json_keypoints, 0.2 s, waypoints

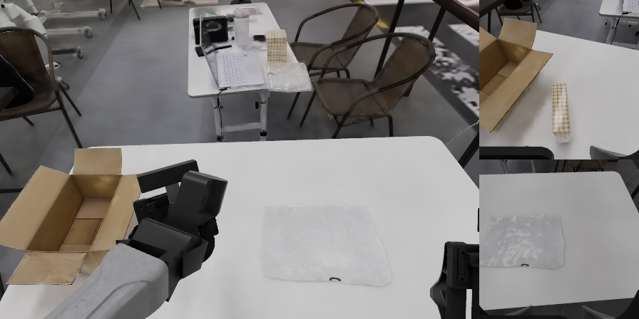R 332 -257 228, 74 -2 -67, -1 -100 2, 58. L 471 175 155, 71 42 -56, 47 -88 -7, 74. Camera 157 23 655, 72 6 -70, 5 -100 -3
{"right": {"points": [242.7, -254.4, 308.7, 331.9, -218.0, 227.2, 331.2, -295.7, 228.9]}, "left": {"points": [385.4, 124.1, 222.6, 492.8, 133.2, 152.0, 448.7, 216.0, 158.1]}}

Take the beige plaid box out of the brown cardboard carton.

{"right": {"points": [242.8, -254.4, 308.7, 332.0, -218.1, 227.3, 331.3, -295.6, 229.0]}, "left": {"points": [383.9, 123.9, 247.0, 496.2, 133.8, 184.7, 450.5, 215.5, 185.6]}}
